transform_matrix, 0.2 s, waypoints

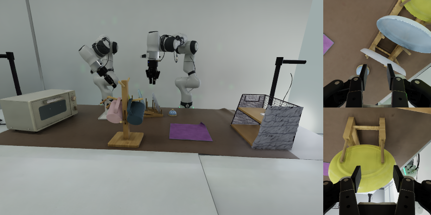R 395 -189 231, -13 58 -80, -97 -24 -2, 53. L 422 104 271, -1 -2 -100, -71 -70 2, 35. Camera 1608 226 425, -96 -4 -28, -5 100 2
right matrix: 0.202 -0.971 -0.131 0.395 -0.776 -0.241 0.582 -0.189 -0.597 -0.016 -0.802 0.231; gripper: 0.053
left matrix: 0.701 -0.713 -0.014 0.422 -0.713 -0.701 -0.018 0.104 0.002 0.022 -1.000 0.271; gripper: 0.035

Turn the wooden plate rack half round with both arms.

right matrix: 0.202 -0.969 -0.143 0.386 -0.794 -0.247 0.555 -0.196 -0.573 0.001 -0.819 0.233
left matrix: 0.698 -0.715 -0.025 0.423 -0.716 -0.698 -0.033 0.105 0.006 0.041 -0.999 0.272
